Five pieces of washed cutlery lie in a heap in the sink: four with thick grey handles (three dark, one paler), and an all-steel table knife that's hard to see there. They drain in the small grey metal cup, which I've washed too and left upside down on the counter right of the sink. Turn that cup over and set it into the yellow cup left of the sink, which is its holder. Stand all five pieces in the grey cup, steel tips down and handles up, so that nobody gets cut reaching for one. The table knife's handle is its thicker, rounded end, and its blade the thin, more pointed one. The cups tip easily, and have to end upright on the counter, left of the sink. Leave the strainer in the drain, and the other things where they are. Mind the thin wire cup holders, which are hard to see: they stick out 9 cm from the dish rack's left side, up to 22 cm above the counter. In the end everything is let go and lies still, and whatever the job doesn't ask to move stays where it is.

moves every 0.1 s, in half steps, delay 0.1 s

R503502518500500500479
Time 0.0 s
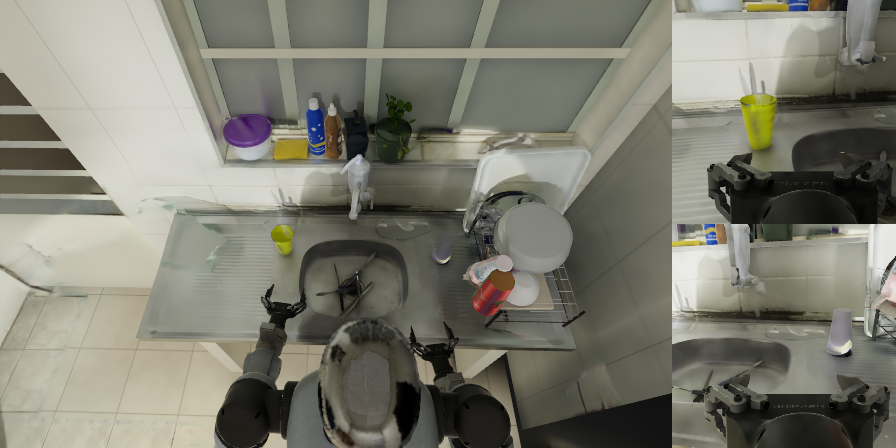C557 R565796348488527596599502512102e582745194 L455796381515528595599500484102e424770220

R504506536500500500479
R509508576502500500486e542578555
R513514605e550604583
R514510615504506498500
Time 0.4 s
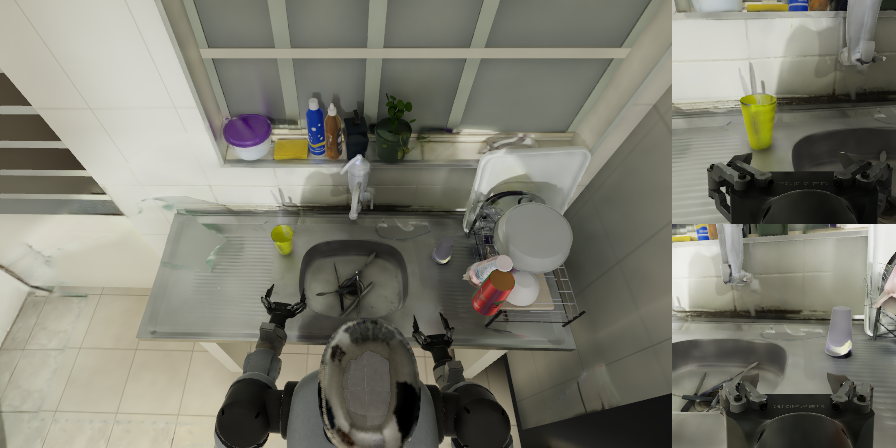C557 R567799361488527595599503511082e583757202 L455796381515528595599500484102e424770220

R518510611504516498500
R512508591506534500500
R511506575506546500500
R501508566506548502500e432574585
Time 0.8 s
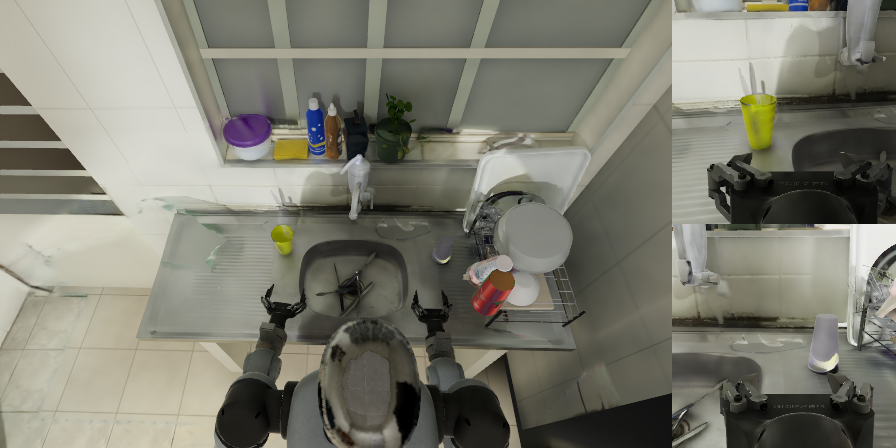C557 R572801380512525596599500488082e579775218 L455796381515528595599500484102e424770220

R499502542504528502500e498542562 Le500500500
R485502517e530512528 Le500500500
R508502528502522498500
R506502528502520498500e485528549 Le500500500
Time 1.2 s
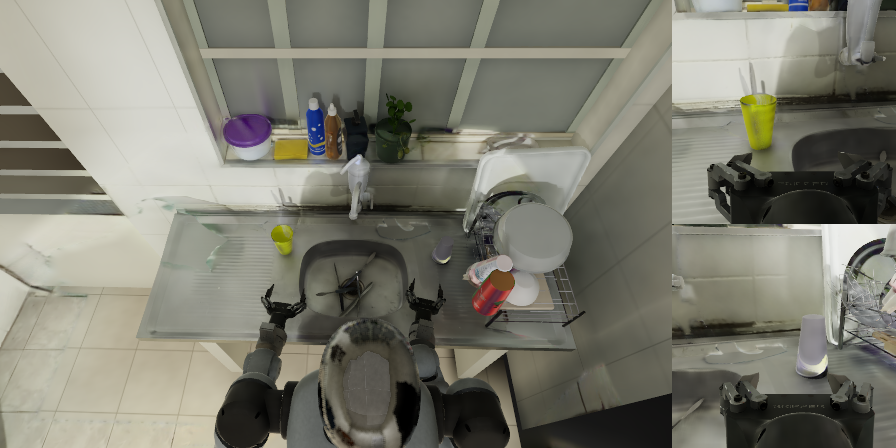C557 R574801386531522592595499468082e575783228 L455796381515528595599500484102e424770220

R487502517e524512532 Le500500500
Re545500515 Le500500500
Re537500513 Le500500500
Re537500515 Le500500500
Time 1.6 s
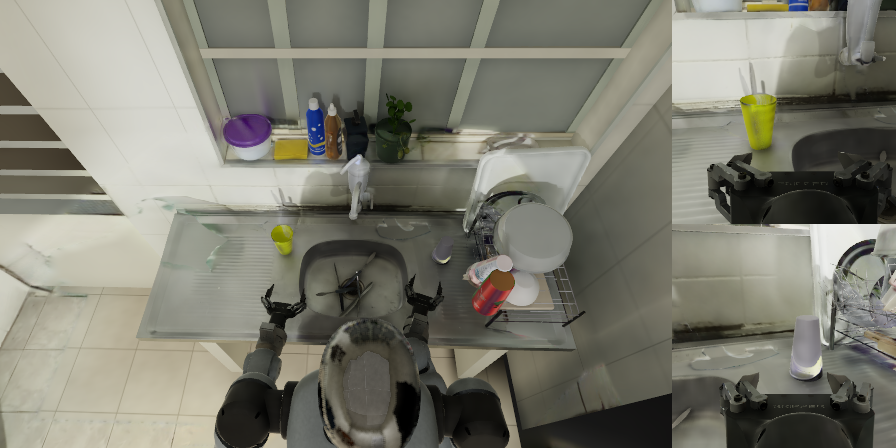C557 R573802388532523592594501467082e575786235 L455796381515528595599500484102e424770220

R508500528504522498500
R510502525504522498500e488526559 Le500500500
R489504515500506504500e529510542 Le500500500
Re550498523 Le500500500
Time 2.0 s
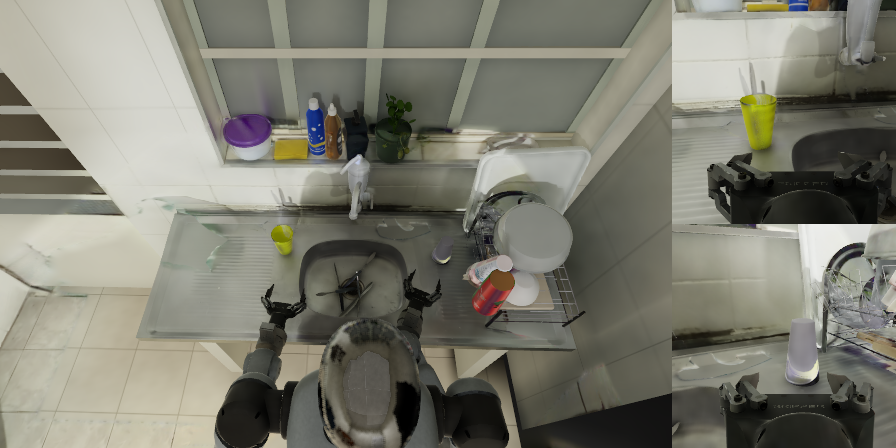C557 R574802391541521589591501457082e575789242 L455796381515528595599500484102e424770220

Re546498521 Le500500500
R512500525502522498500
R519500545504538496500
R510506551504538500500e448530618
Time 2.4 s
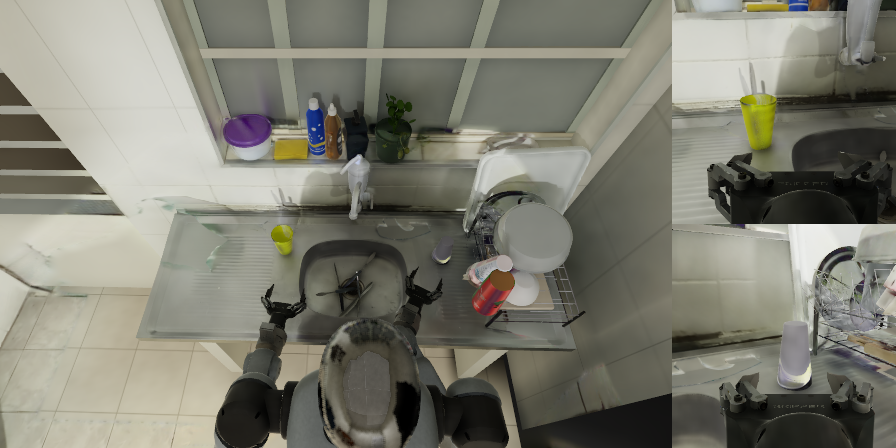C557 R576801396554519582584500445082e575791251 L455796381515528595599500484102e424770220

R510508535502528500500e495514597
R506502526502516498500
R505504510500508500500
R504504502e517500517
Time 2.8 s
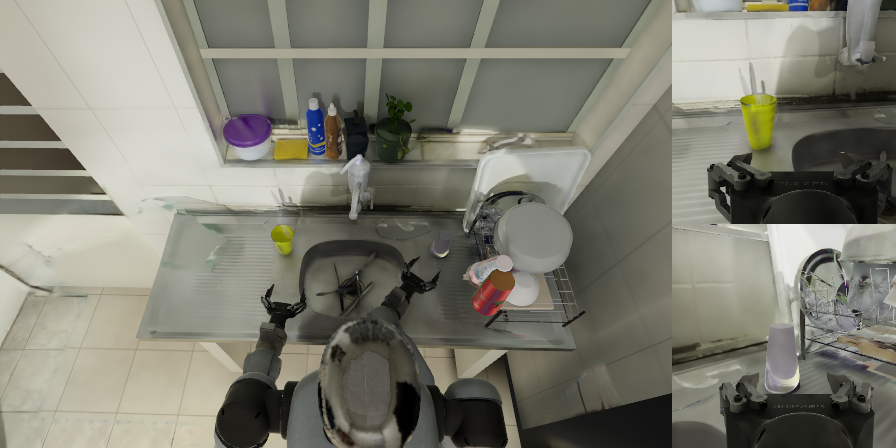C557 R577802401564518574575501434082e569794264 L455796381515528595599500484102e424770220

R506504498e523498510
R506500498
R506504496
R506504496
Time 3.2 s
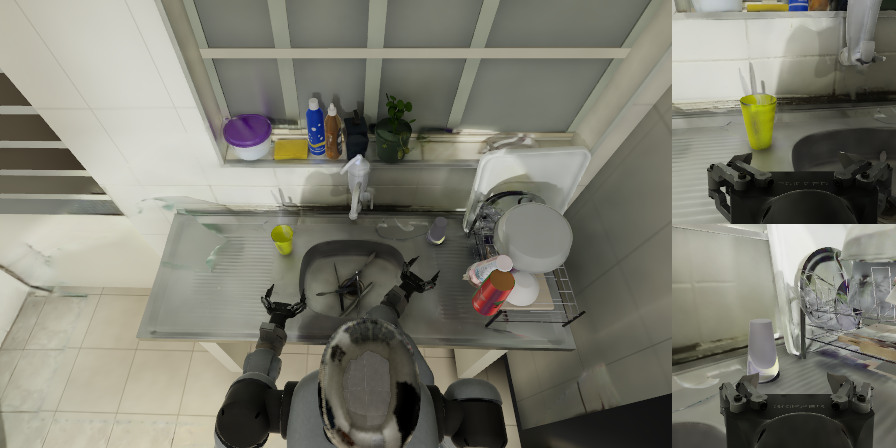C557 R577802401565518574575501434082e569794265 L455796381515528595599500484102e424770220

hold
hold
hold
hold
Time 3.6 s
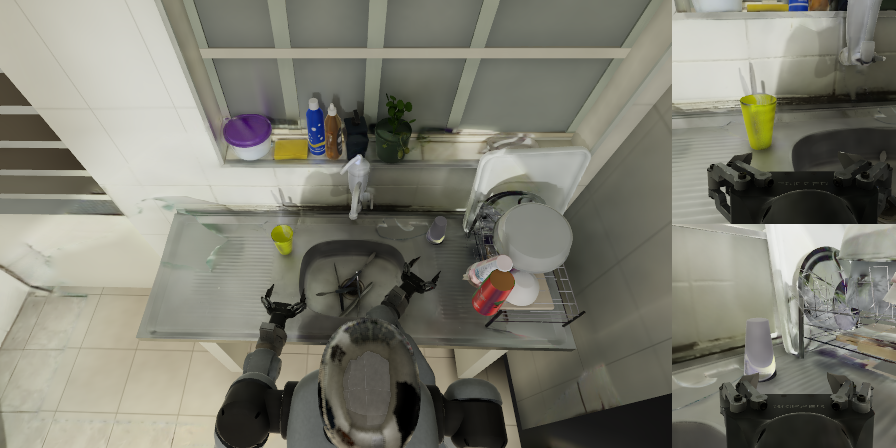C557 R577802401565518574575501434082e570794266 L455796381515528595599500484102e424770220

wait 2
R505500520
R511502537498500502500
R519502565496500502500
R520504585496500504500e520494585
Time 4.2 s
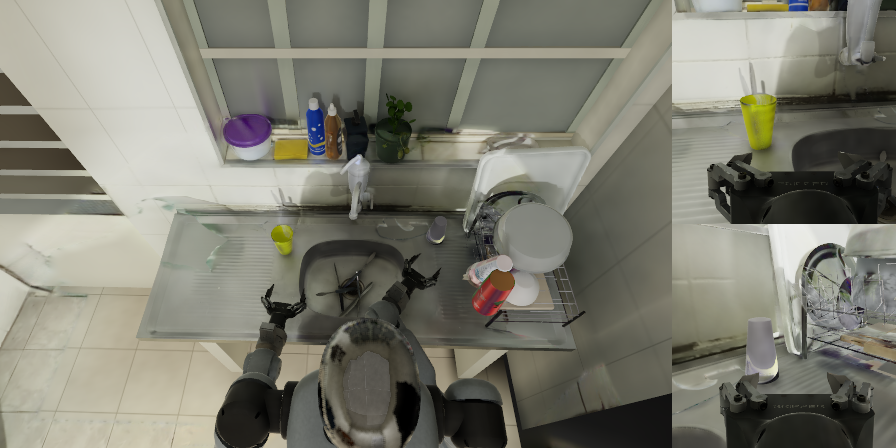C557 R579803408565520574575501434082e571794273 L455796381515528595599500484102e424770220

R524504593496500504500e527488596
R526498592496500500500
R524504591496500502500
R526506590496500504500
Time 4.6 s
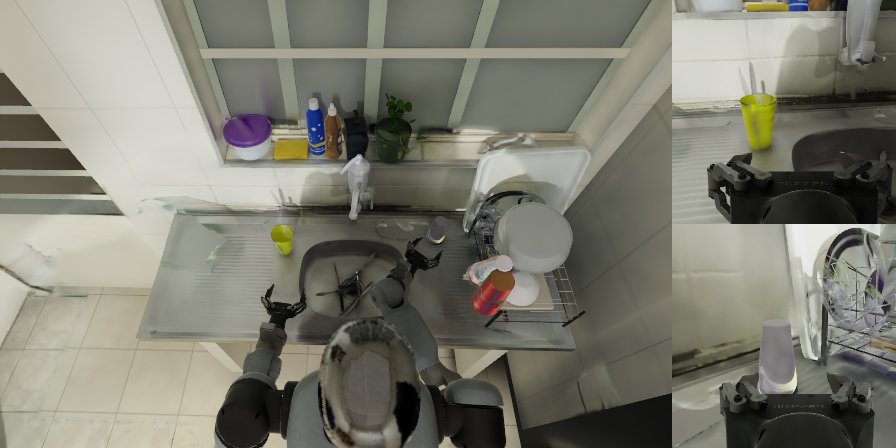C557 R584804427564524573575501434082e574791290 L455796381515528595599500484102e424770220

R538512580e527474578
R547516571e539470571
R543512549
R526510530
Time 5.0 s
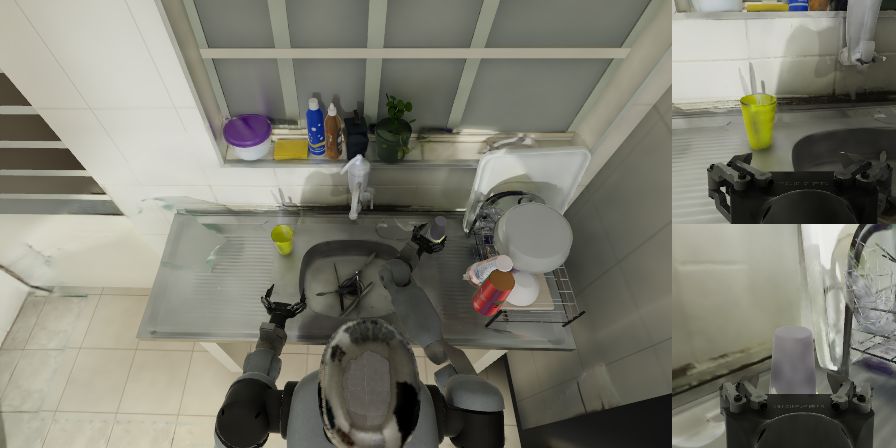C557 R592807441564526573575502434082e577787302 L455796381515528595599500484102e424770220

R511508513498500500460
R506502504498500500460e515492509
R500500500500500500469e513494507
R500496500500500500483
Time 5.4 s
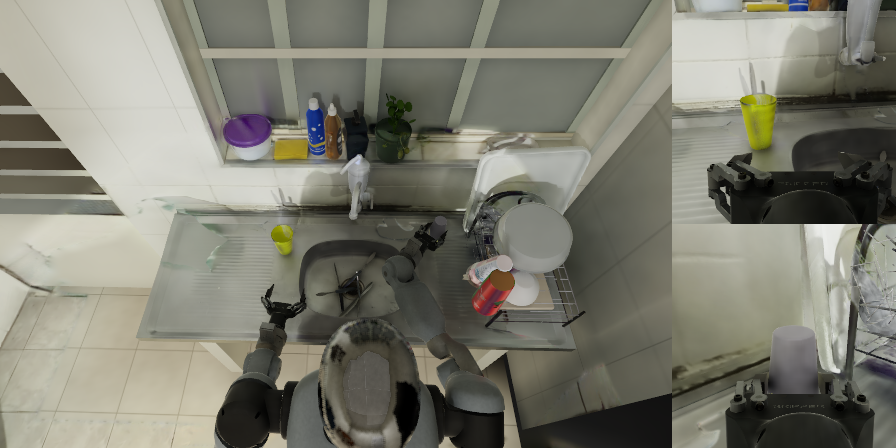C557 R594808443564526572575501434057e579786304 L455796381515528595599500484102e424770220

R498498502500500500483
R498498502500500500483
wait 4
R494486496 L506496504500500494491
R488474495 L512490505499500488491
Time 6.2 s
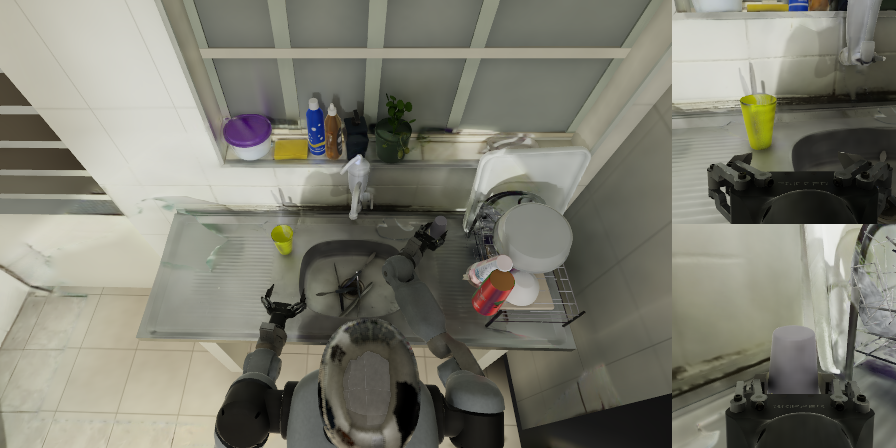C557 R593807443564527572575500433057e580786304 L456796381516528595599498484100e425770220

R469456488505496510490 L525478512496500474493
R455446481507492520490e521502483 L535468516495498462500e498516522
R438450474514486533490e528506468 L540460521497498458500e494518526
R426458473517482543490 L545464519495500456500
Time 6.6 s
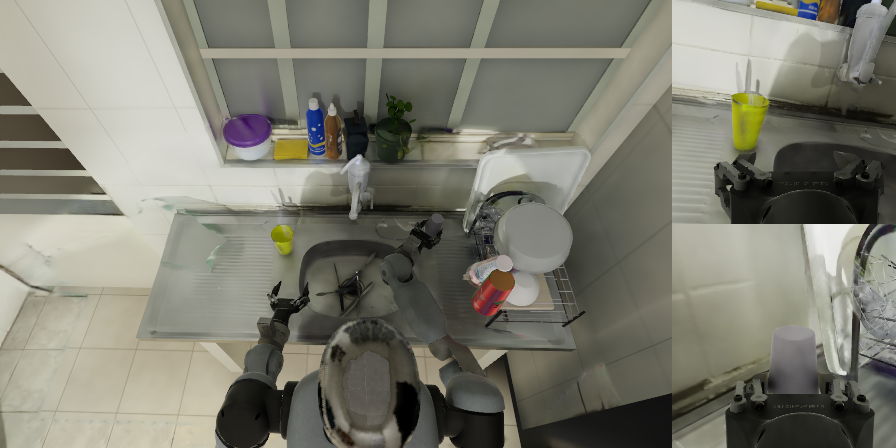C557 R584798440555531577577515438057e581787301 L462791384522527594595473485093e427773223

R418470468517480547490 L544462521495500456500
R422466467519482547490 L542460521495498456500e506522528
R424470467517482547490e521508450 L540460521495498456500e492518531
R424470469517480547490e525504454 L545462519497500458500
